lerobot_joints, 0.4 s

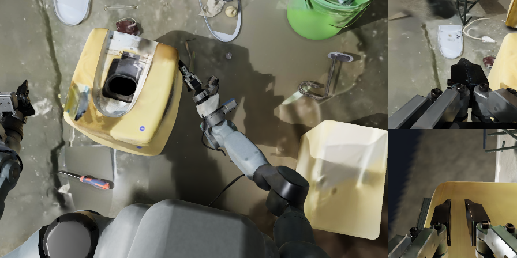R joints -29 89 -52 33 134 -2 -61, 560 178 283, 63 71 31, 20 23 -95, 16. L joints 149 -45 -85 -122 -72 -2 -7, 337 568 433, 88 24 -42, 26 -97 0, 0. Camera 104 17 1443, 20 5 -98, 23 -97 0
{"right_j1.pos": -29.0, "right_j2.pos": 88.8, "right_j3.pos": -52.4, "right_j4.pos": 33.5, "right_j5.pos": 134.5, "right_j6.pos": -1.9, "right_j7.pos": -60.7, "right_grip.pos": 16, "left_j1.pos": 149.1, "left_j2.pos": -44.6, "left_j3.pos": -85.0, "left_j4.pos": -121.5, "left_j5.pos": -72.2, "left_j6.pos": -2.4, "left_j7.pos": -7.5, "left_grip.pos": 0}

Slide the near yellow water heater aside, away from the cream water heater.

{"right_j1.pos": -27.6, "right_j2.pos": 89.7, "right_j3.pos": -53.7, "right_j4.pos": 34.5, "right_j5.pos": 133.9, "right_j6.pos": -3.7, "right_j7.pos": -59.4, "right_grip.pos": 15, "left_j1.pos": 149.1, "left_j2.pos": -44.6, "left_j3.pos": -85.0, "left_j4.pos": -121.5, "left_j5.pos": -72.2, "left_j6.pos": -2.4, "left_j7.pos": -7.5, "left_grip.pos": 0}
